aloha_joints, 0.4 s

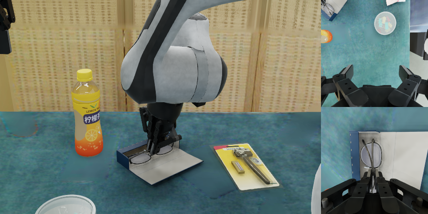R joints 9 35 15 -119 -2 168 22, 583 37 37, 19 23 -95, -66 -68 -30, 6. L joints -1 -40 1 -153 1 113 46, 335 252 312, 1 0 -100, -100 2 -1, 85. Camera -167 -60 459, 91 10 -39, 11 -99 0
[-0.014, -0.704, 0.016, -2.662, 0.010, 1.967, 0.801, 1.00, 0.162, 0.606, 0.269, -2.069, -0.040, 2.929, 0.382, 0.07]

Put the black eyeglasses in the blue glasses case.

[-0.014, -0.704, 0.016, -2.662, 0.010, 1.967, 0.801, 1.00, 0.211, 0.631, 0.228, -2.030, -0.054, 2.935, 0.411, 0.00]
